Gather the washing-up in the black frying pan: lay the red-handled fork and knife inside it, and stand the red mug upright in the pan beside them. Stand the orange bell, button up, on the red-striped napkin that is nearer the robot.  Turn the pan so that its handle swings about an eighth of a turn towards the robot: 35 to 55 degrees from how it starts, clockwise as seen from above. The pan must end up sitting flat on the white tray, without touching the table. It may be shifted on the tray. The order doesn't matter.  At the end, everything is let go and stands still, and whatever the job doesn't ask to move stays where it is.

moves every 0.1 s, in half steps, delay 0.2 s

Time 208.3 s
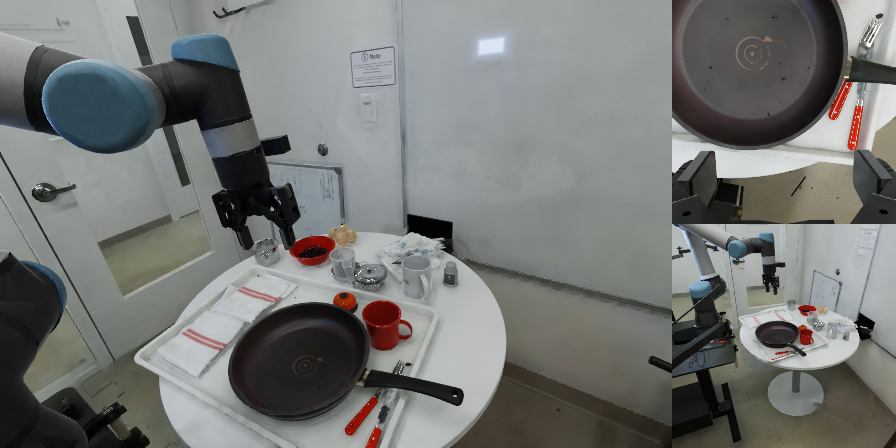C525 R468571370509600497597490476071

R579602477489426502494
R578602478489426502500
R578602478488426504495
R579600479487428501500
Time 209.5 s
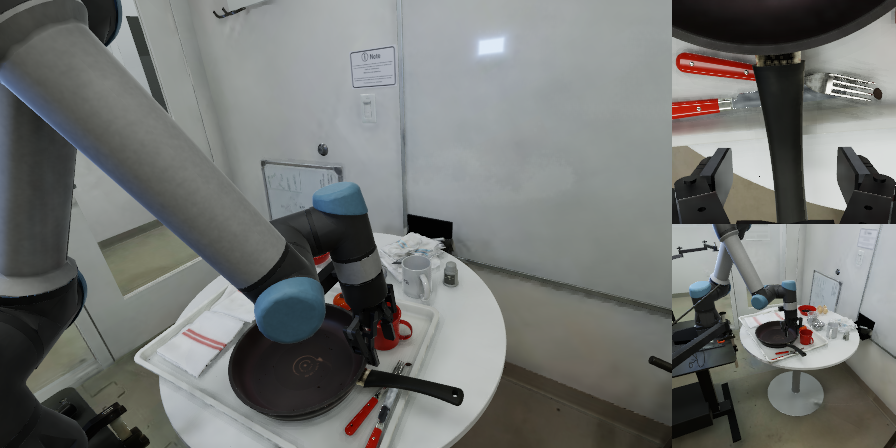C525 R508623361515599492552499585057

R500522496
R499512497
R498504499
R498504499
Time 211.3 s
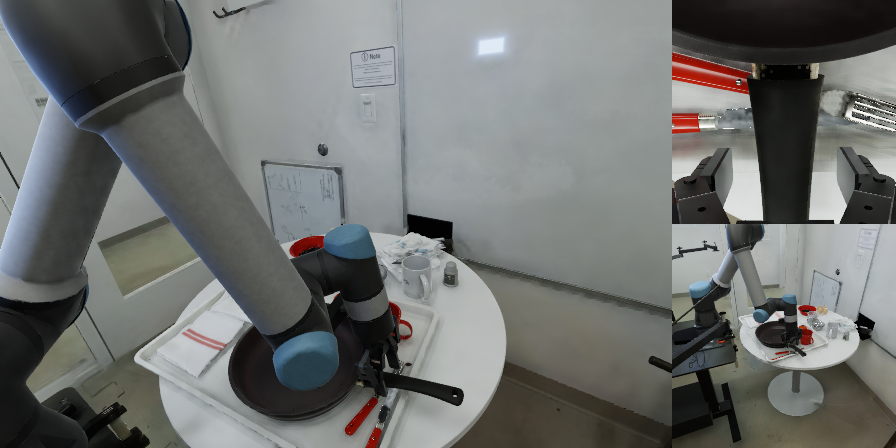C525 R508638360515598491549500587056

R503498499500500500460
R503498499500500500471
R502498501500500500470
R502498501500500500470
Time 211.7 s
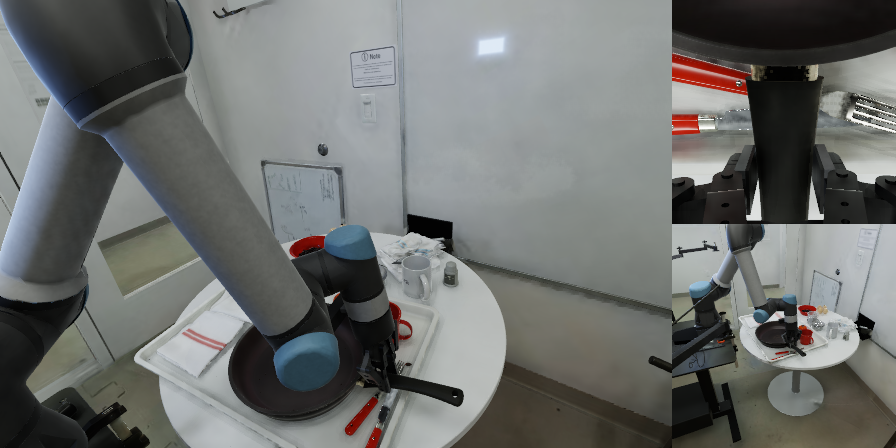C525 R508638360515599491549500587029

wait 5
R498494496500504500490
R494488491500510500490
R476490475500524500490
R461492461501536498490
R441494451499546497490
R433492448499548497490
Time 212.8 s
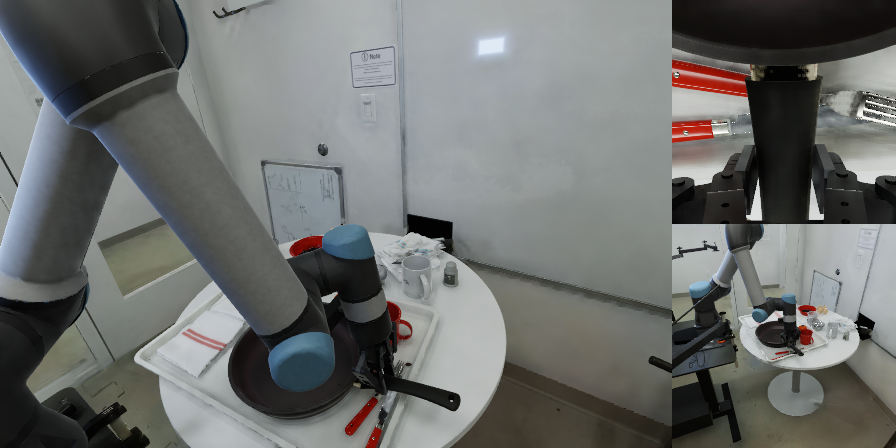C525 R504638357513599490559501581029

R427492451498548499490
R426494453501548498490
R423494461501546498490
R419494463499546497490
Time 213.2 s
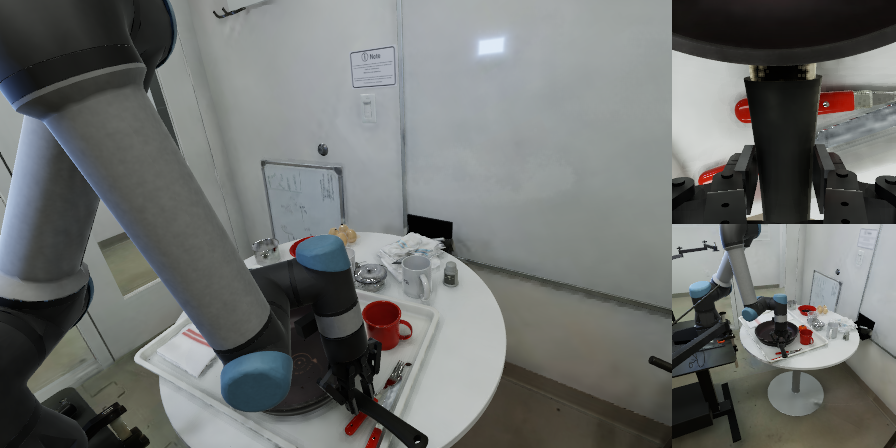C525 R491638348509599486580501560029

R418492472499544497490
R419494475499544497490
R437494484501534498490
R451496488501526498490
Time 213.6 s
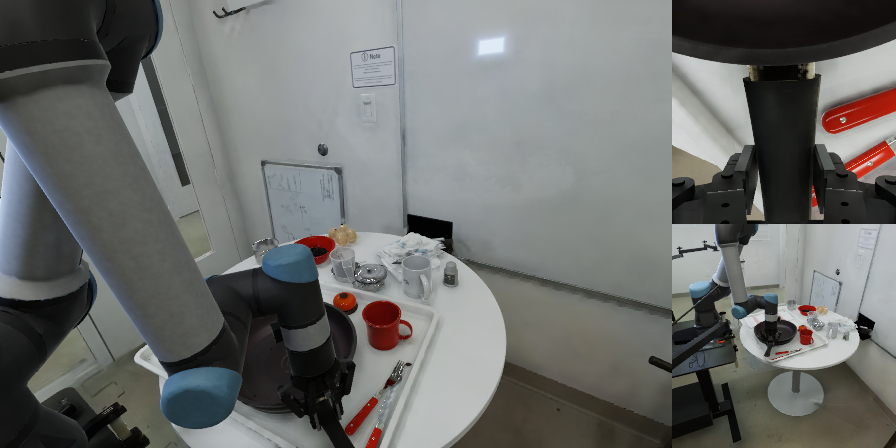C525 R476637342505599484594501535029

R475496494499514497490
R488500497499508497490
R503500499498502499521
R502500501500502500521
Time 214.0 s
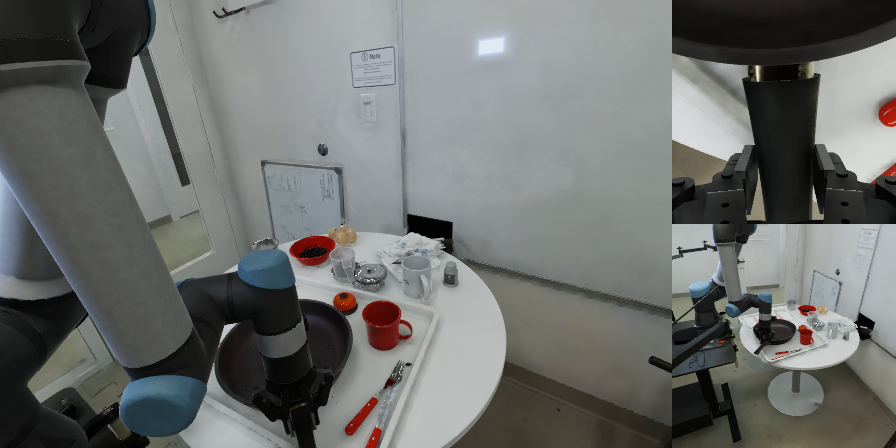C525 R469637341504598483597500524029

R502498501500500500521
R500498500501500498515
hold
hold
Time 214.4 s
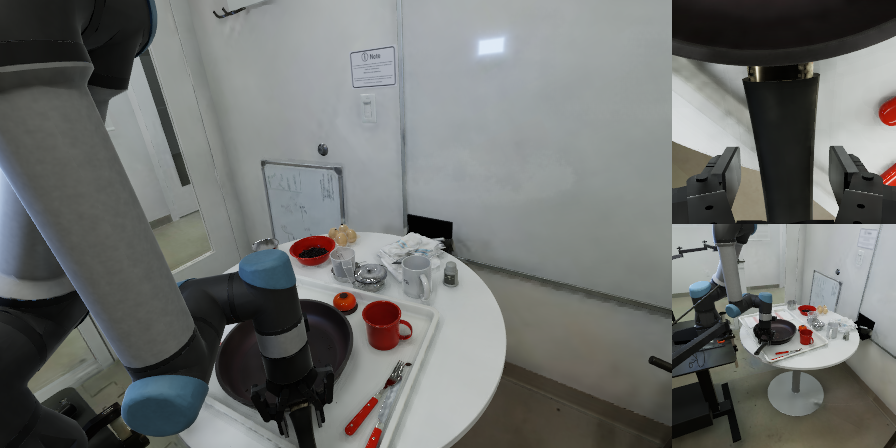C525 R469638341504598483597501524050

hold
hold
R502484501
R502470501
R507448504501508498500
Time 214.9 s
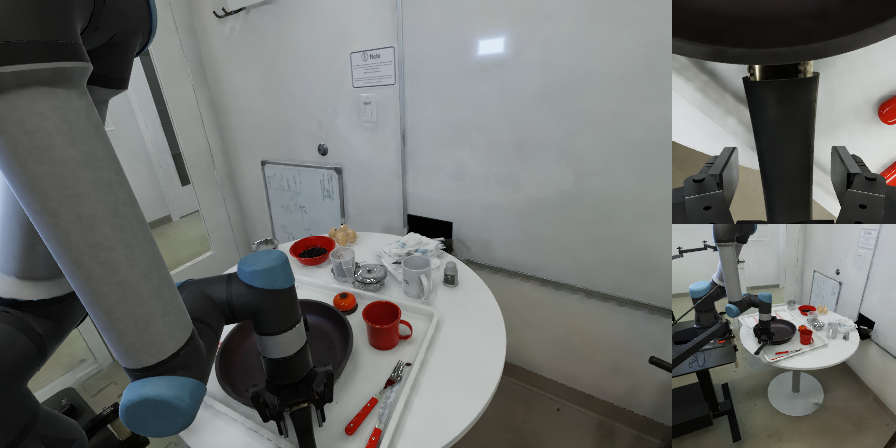C525 R469637341504598483597500524051

R514440509503514499500
R540454523508540495494
R564476534513560494494
R583500545517582492488
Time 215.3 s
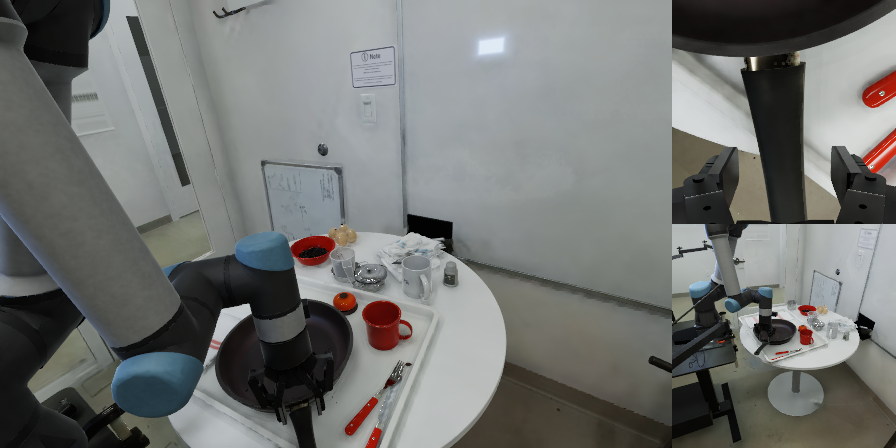C525 R471628342503599484599499515051

R586510547518586495494
R586528547517586496489
R581540544516582501494
R561556534513562501493
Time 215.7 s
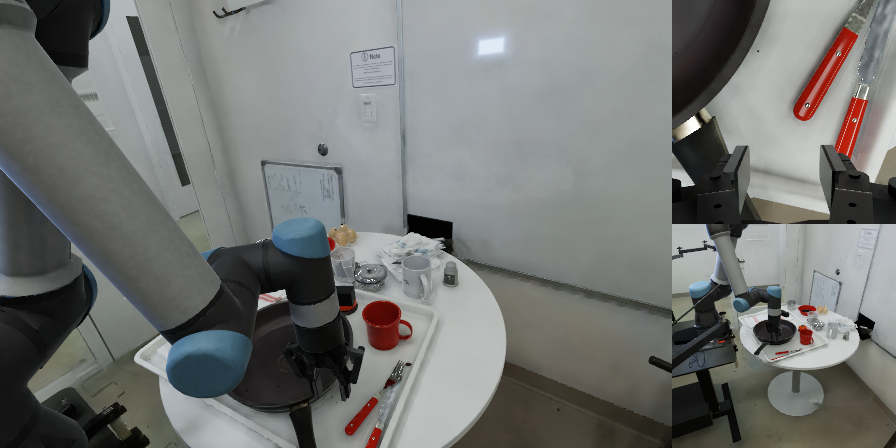C525 R487629350502600494593496463038

R543566525509546501500
R520558513504522500500
R510544506502512501500
R502522504
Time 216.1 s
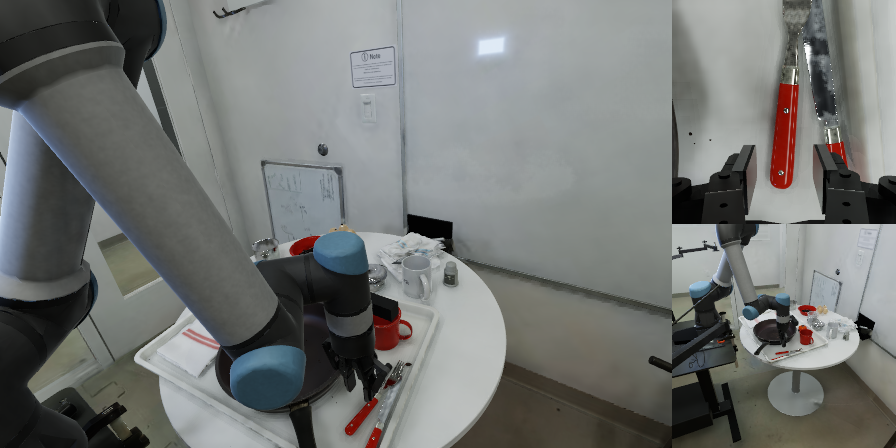C525 R496639355500600500576500435032

R502512501
hold
hold
hold
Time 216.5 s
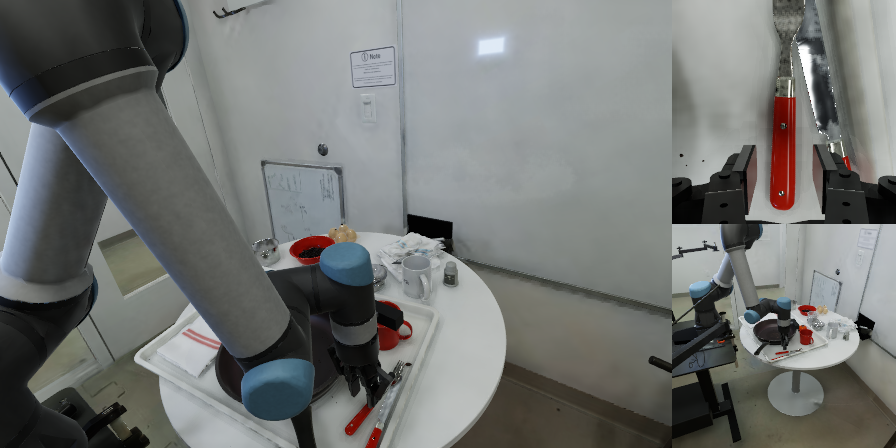C525 R496642355500600500575500434032

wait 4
R493502493500502500500
R484504485500504500500
R480518480500506500500
R481528481500506500500
R489538488
R492538495
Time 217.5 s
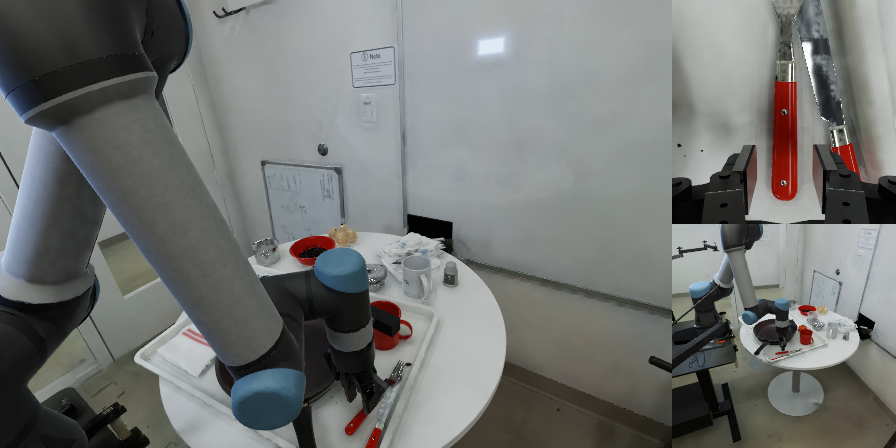C525 R493644353500600500574500432032

R497532498
R498522499
R500514500
R500510500
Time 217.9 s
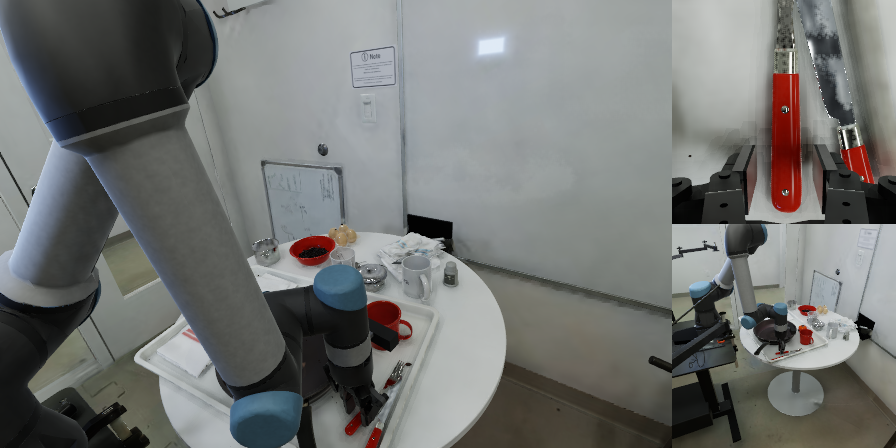C525 R492650352500600500573500432032

R500506500
hold
R500500500500500500469
R500498500500500500469
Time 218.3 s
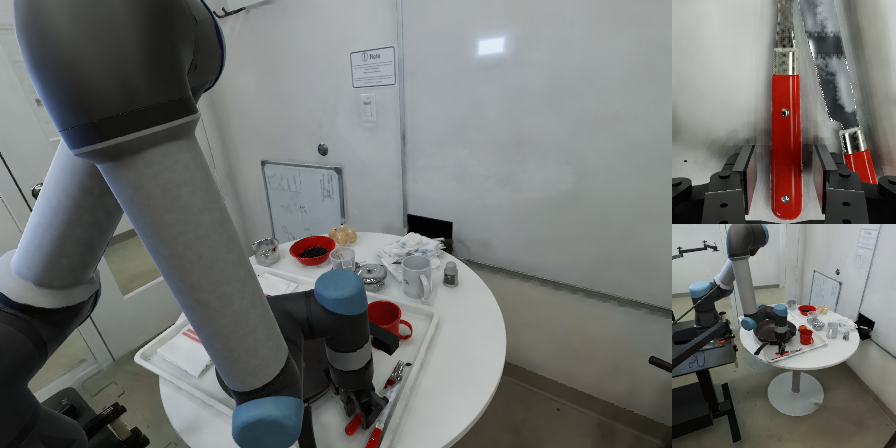C525 R492651352500600500573500432032

R500496500500500500469
R500494500500500500484
R500480500500500500484
R500466500500500500484
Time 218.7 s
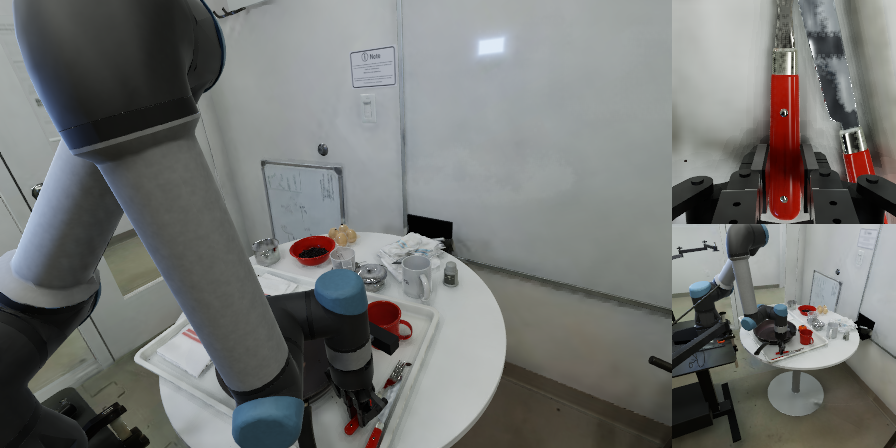C525 R492651352500600500573500432016

R500438500
R500422500
R500428500
R498450499
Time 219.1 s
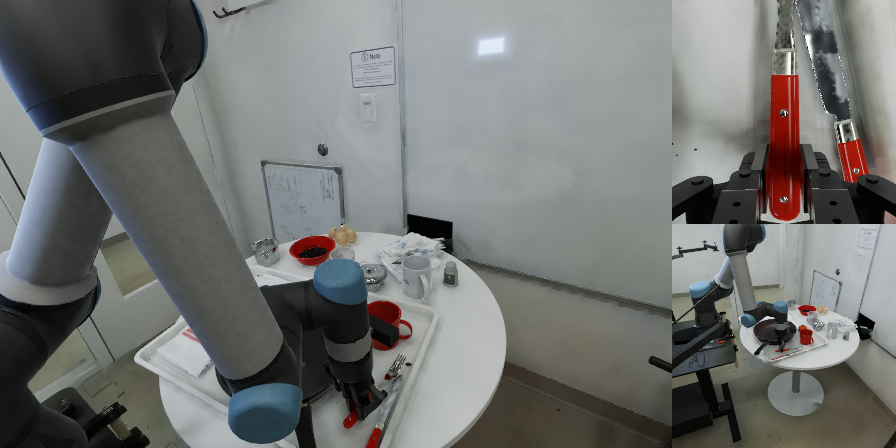C525 R492642352499600500573501432016

R498476499
R498488499
R498496499
hold
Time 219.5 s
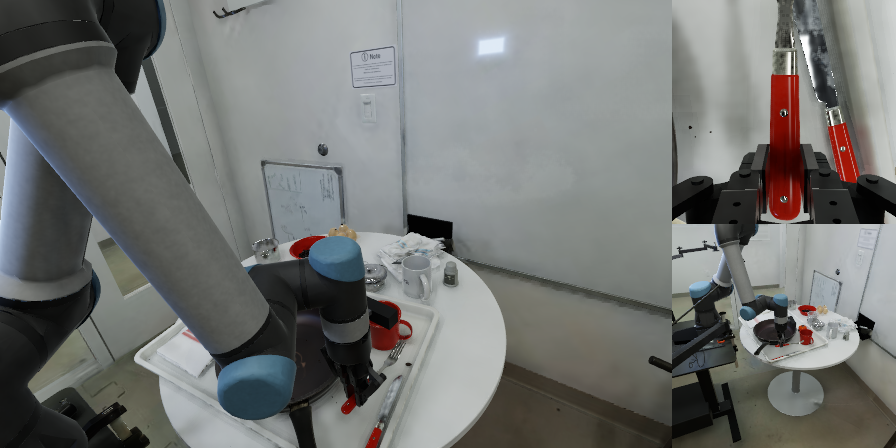C525 R492637352499600500573500432016

hold
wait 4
R497486501
R496474502
R469454518500498500490
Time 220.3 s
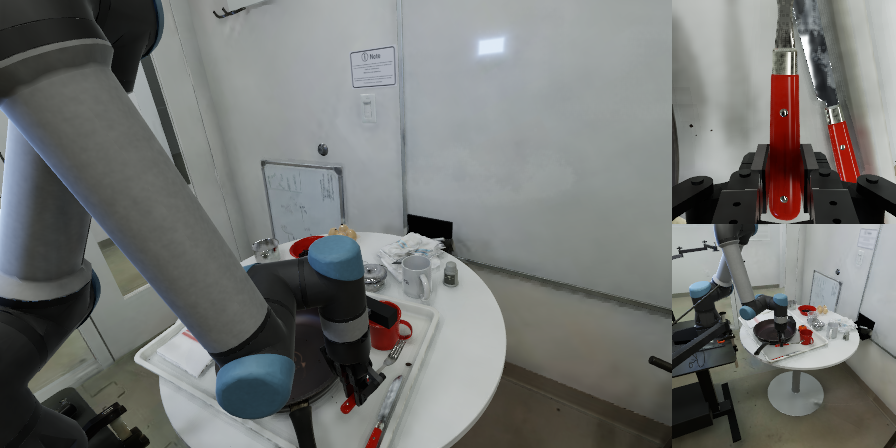C525 R492636352500600500573500432016

R444446533500494500490
R402456554500490500490
R383474565500486500490
R368508573500486500490
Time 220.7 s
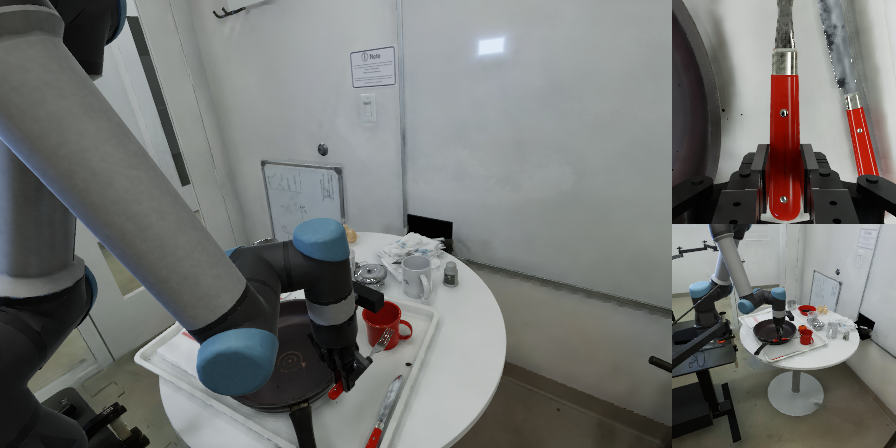C525 R481627358499600500576500434016

R374526572500486500490
R401566555500490500490
R426590543500492500490
R460598522
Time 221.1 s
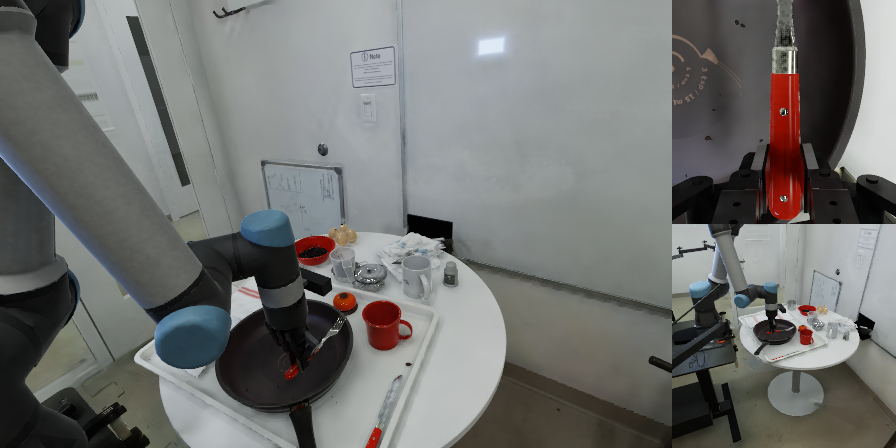C525 R462631369500600500580500440016

R478586512
R493560503
R496546502
R498524503
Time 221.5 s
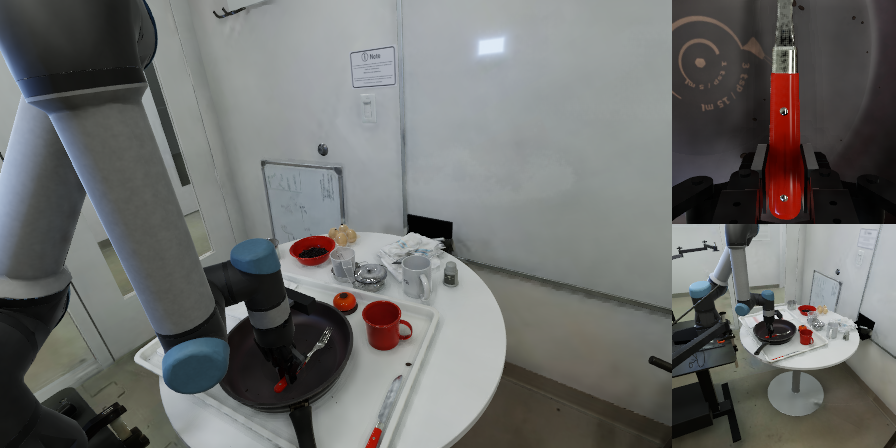C525 R457646371500600500581500441016

R499518502
R501508503500498500514
R499506502500498500510
R499504502500500500510
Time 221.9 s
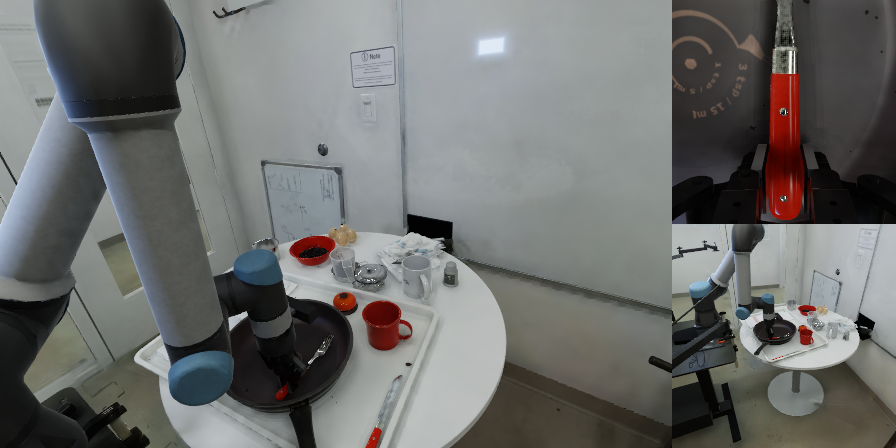C525 R456649371500600500581500442020

R499504502
R499504502
R499504502
hold
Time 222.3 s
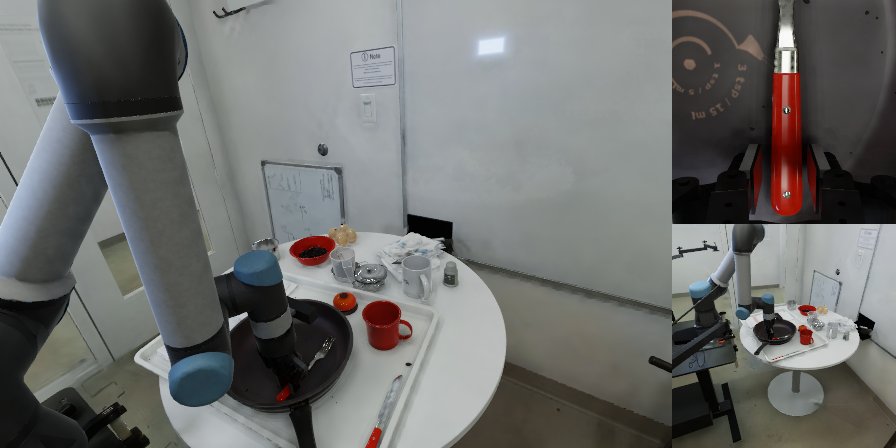C525 R457649371500600500581500441026

hold
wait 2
R500484500
R500468500
R514430490
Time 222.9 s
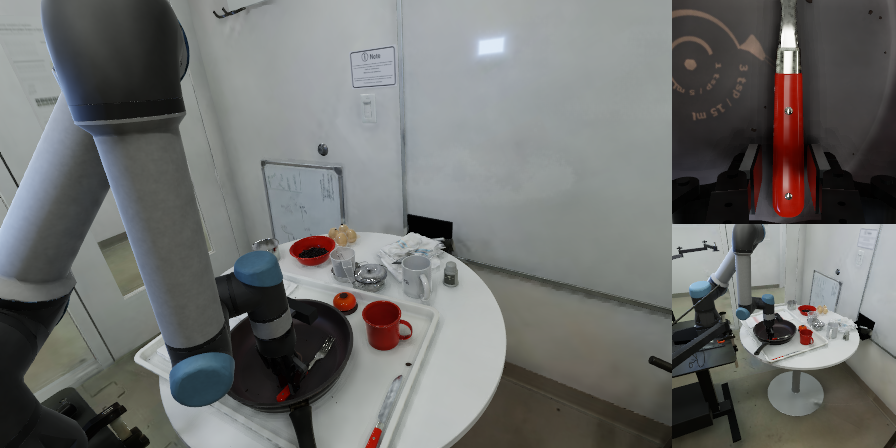C525 R456649371500600500581500441026

R527406479500496500500
R567404447500494500500
R595422425500490500500
R623456403501490498500
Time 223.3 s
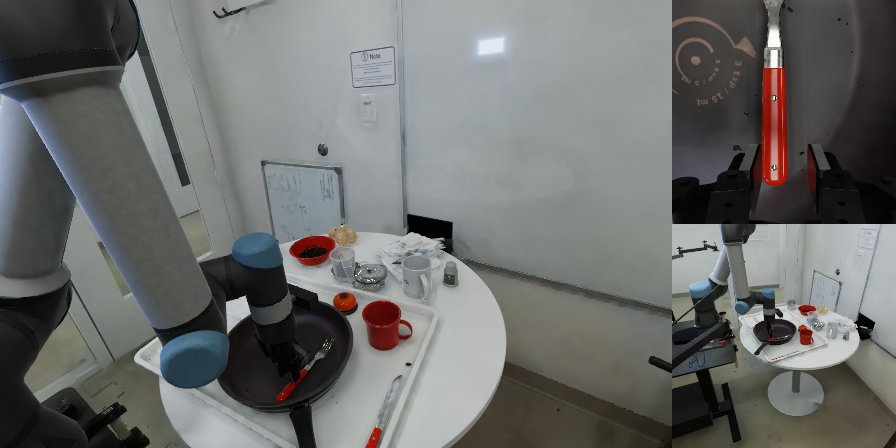C525 R461635368499600500582501443026

R628476399501488498500
R626508398501488498500
R622522402500488500500
R591546423500492500500
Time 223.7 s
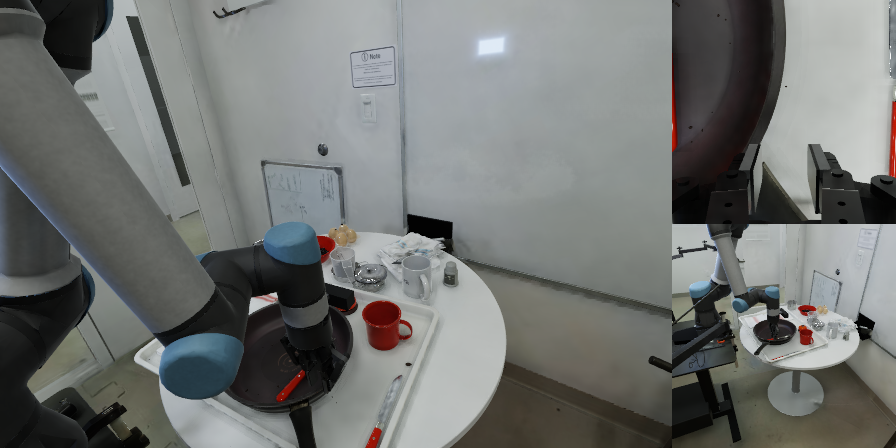C525 R483630351500600500586500449026

R568560441
R533558471500498500500
R517542485
R503520495
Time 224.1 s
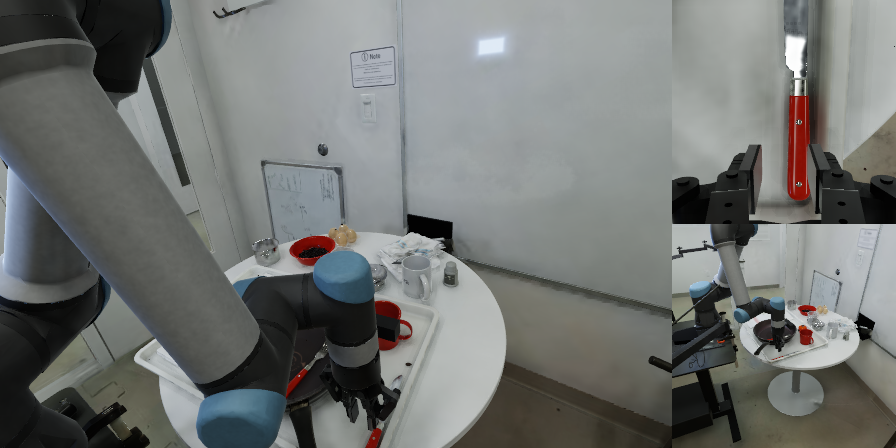C525 R497640340500600500588500453026

R502508497
hold
hold
hold
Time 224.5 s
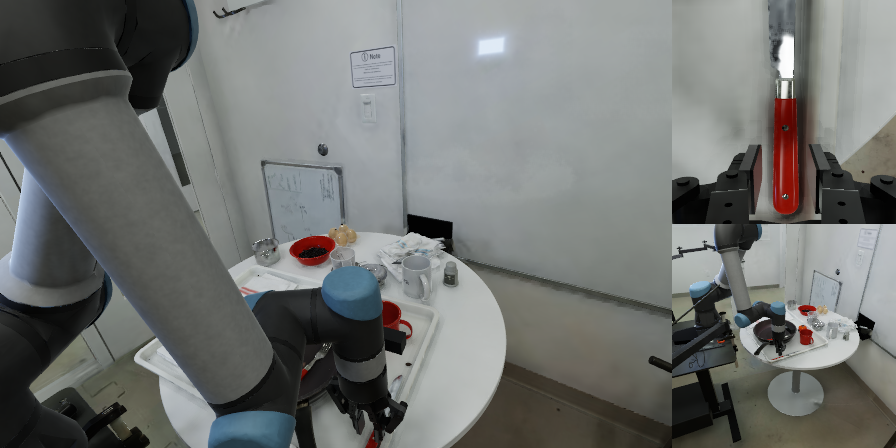C525 R497642340500600500588500453026

R496504510
R492510523
R491528525
R493540515
R497536505
R499522502
R499508502
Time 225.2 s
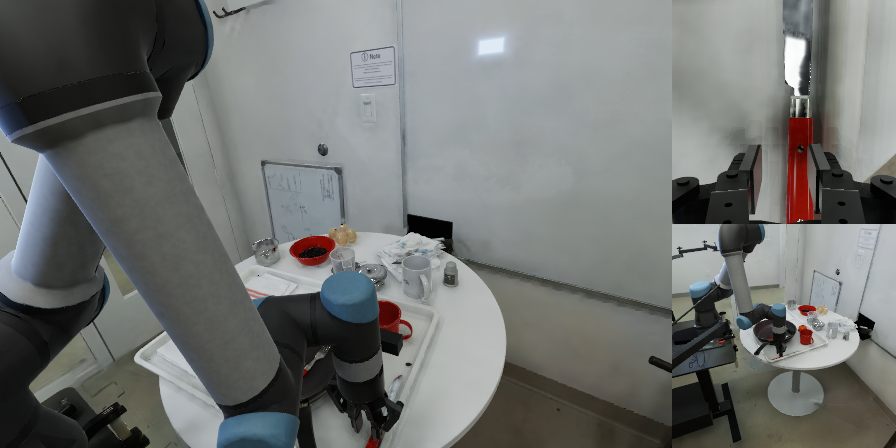C525 R496648343500600500588500453026

R499504502
hold
hold
hold
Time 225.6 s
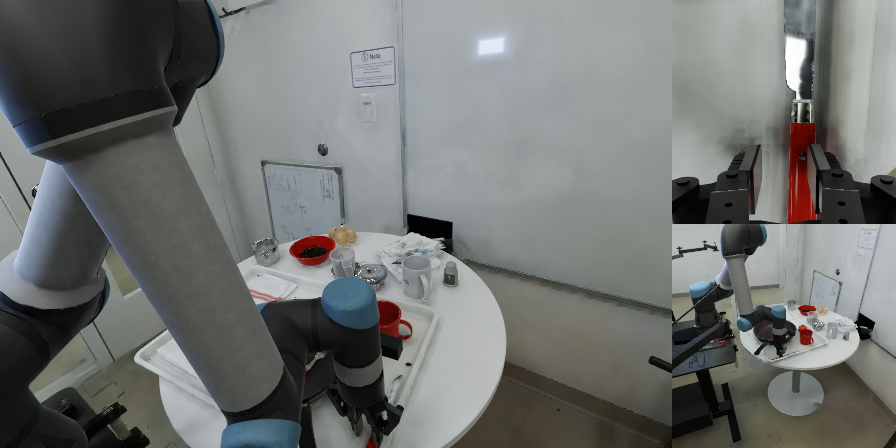C525 R496649343500600500588500453026

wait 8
R496514502
R493514503
R491514504
R490504505
R486512508
R492500505
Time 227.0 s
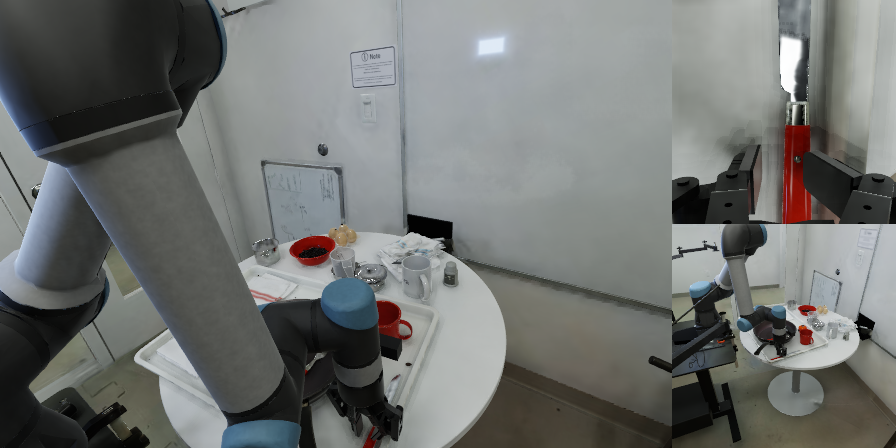C525 R495651344500600500588500453026

R493500503
R493500503
R493500503
R492498502
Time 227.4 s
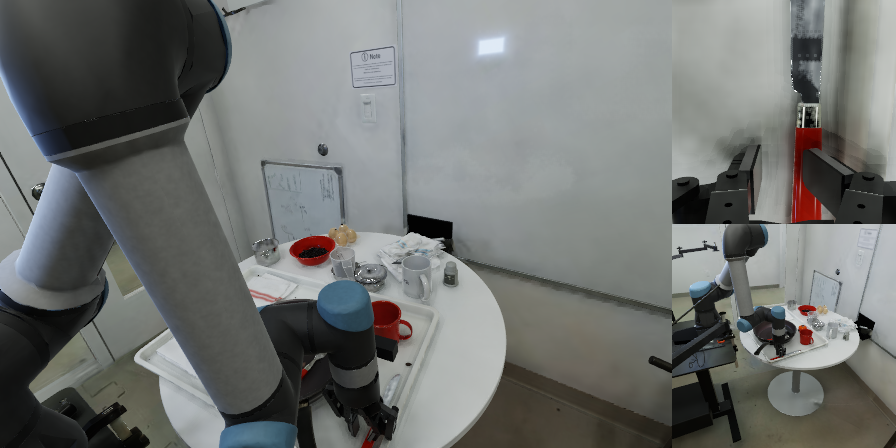C525 R494651344500600500588500453026

R492498502
R493498503
R495498504
R493498503
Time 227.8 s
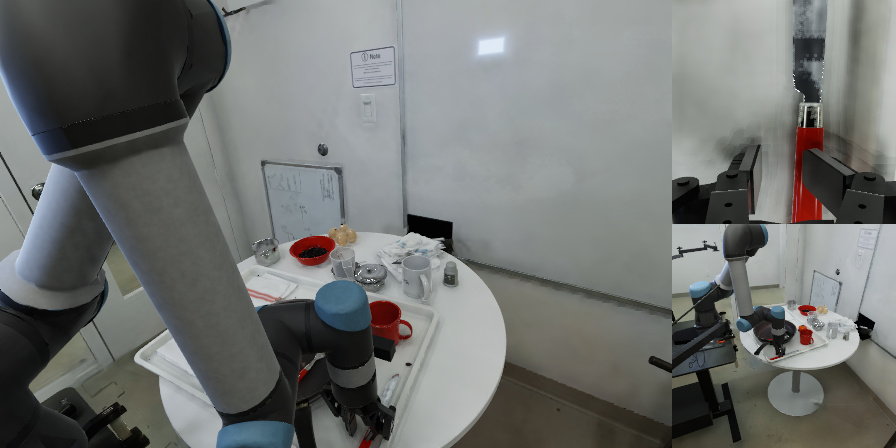C525 R493651345500600500588500453026

R493498503
R493498503
R495498504
R496498502
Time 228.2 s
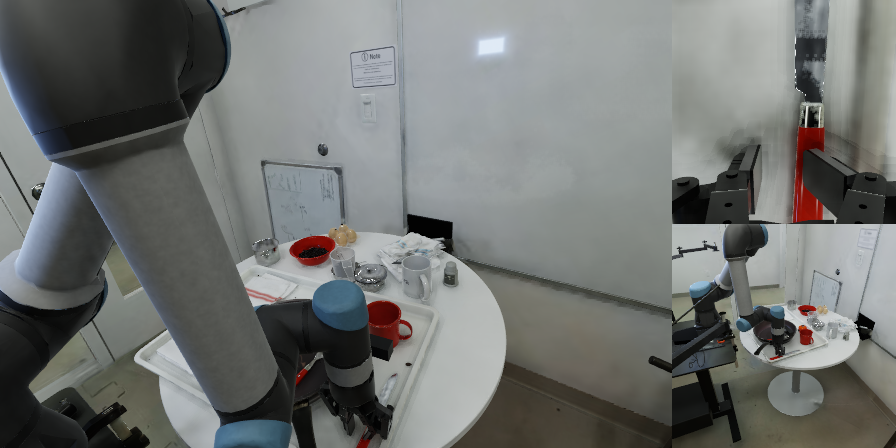C525 R492651345500600500588500453026

hold
hold
hold
R500500500
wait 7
R500490500
R500478500
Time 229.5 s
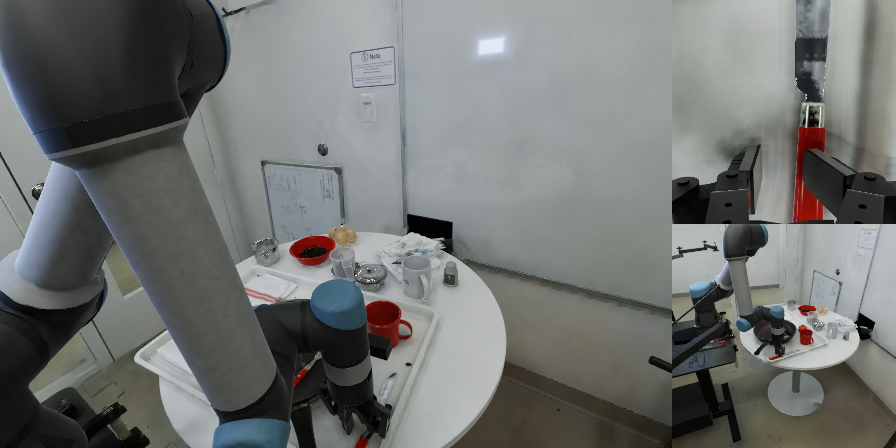C525 R491651345500600500588500453026

R504470493
R508468484
R512478477
R513484475
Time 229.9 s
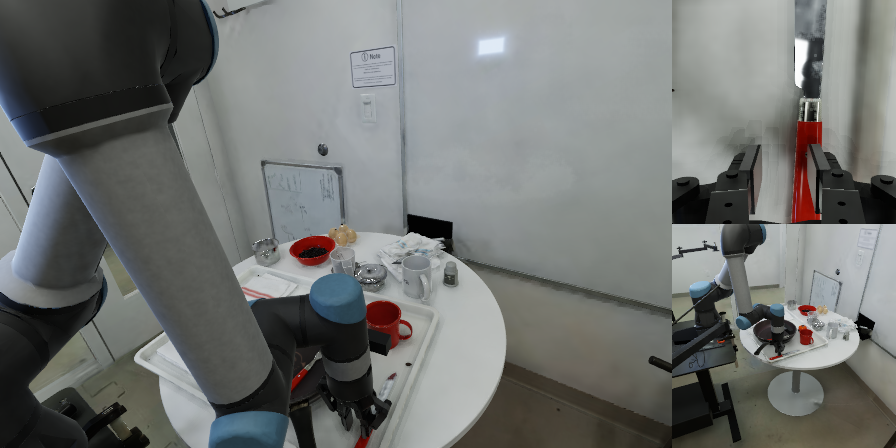C525 R492647344500600500588500453026

R510494485
R507494493
R504496498
R504496498
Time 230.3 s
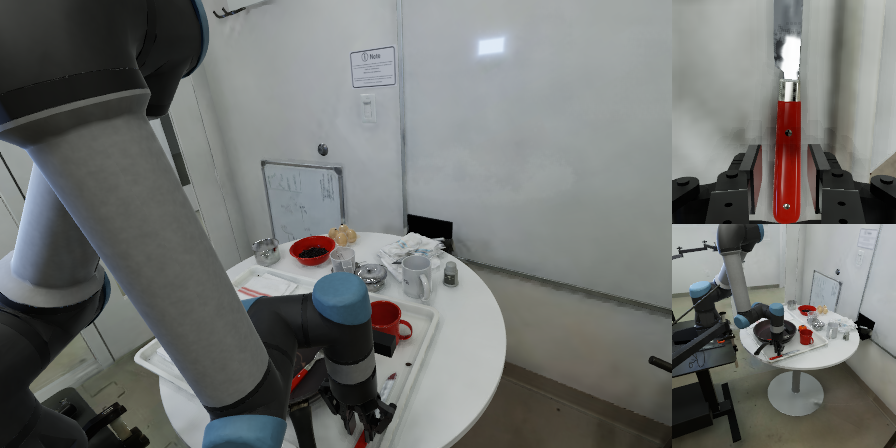C525 R493646342499600500588501453026

R504498498
R504498500
R503498499
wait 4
R501510498500504500500
R503520499498506499500
R501530498
R500530500
R498524499
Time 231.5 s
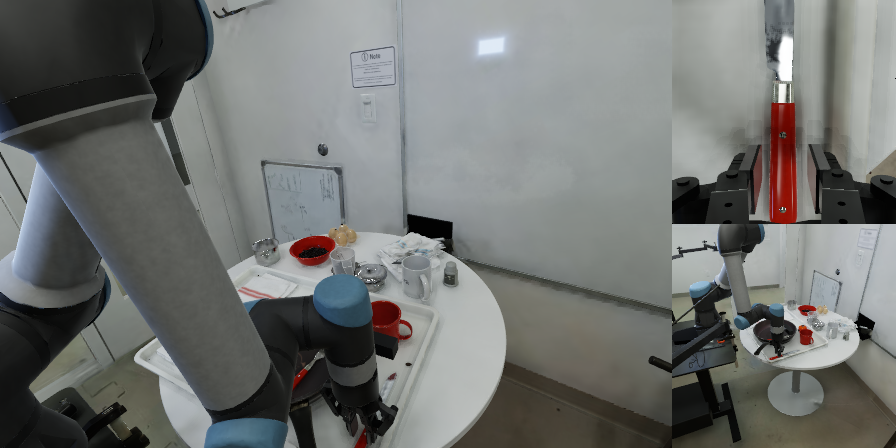C525 R494648341501600500587499451026

R500518500
R497510501
R497508501
R497504501501500503474
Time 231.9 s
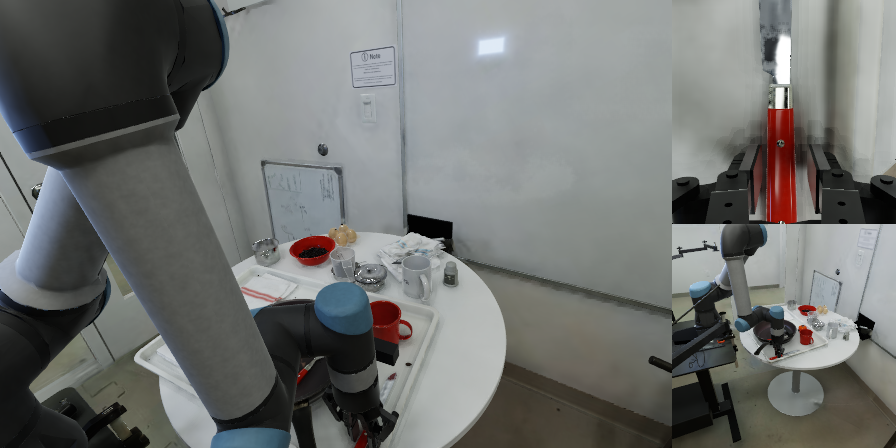C525 R494650341501600500587499451026

R497504501501500503474
R497502501499500502475
R498498499500500500486
R497484501500500500485
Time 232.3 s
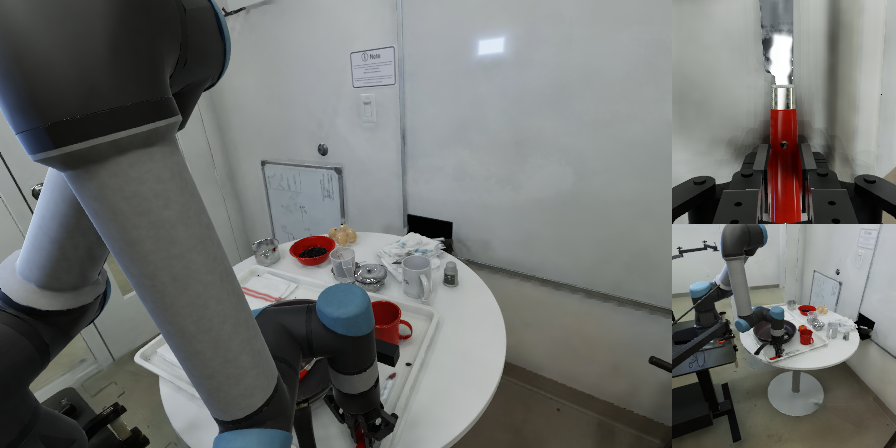C525 R494650341500600500587500451015

R497470501502500501485
R499442502
R498424499
R500430500
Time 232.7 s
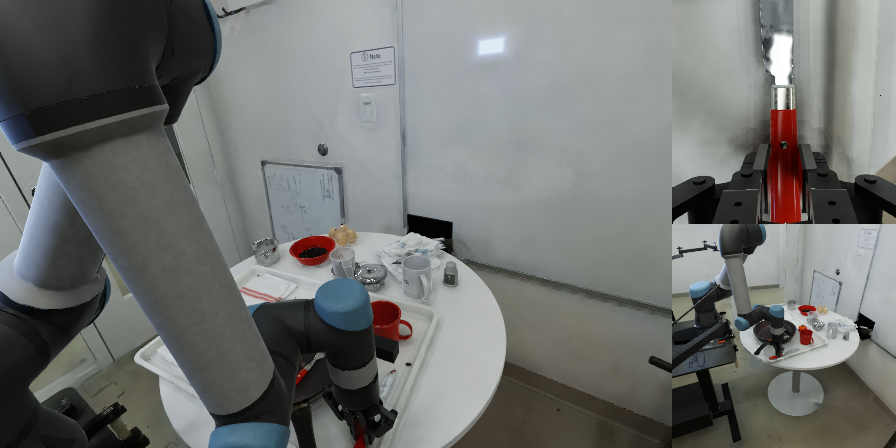C525 R494646341500600500587500451015

R497452501
R497480501
R497490501
hold
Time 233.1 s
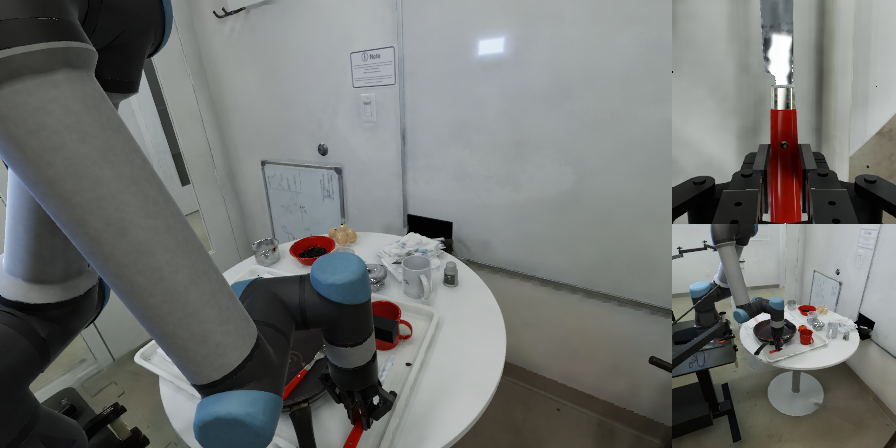C525 R494636341500600500587500450015

hold
hold
hold
R499486502
